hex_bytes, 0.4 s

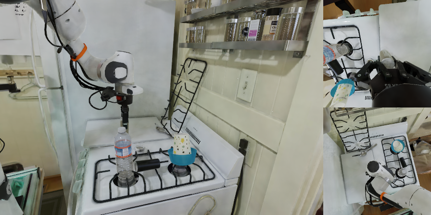R -163 380 792, -1 100 -2, -23 2 97, 44. Camera 505, 2 33 94, 100 -5 0

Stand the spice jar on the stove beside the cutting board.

9716348218077FB808F57
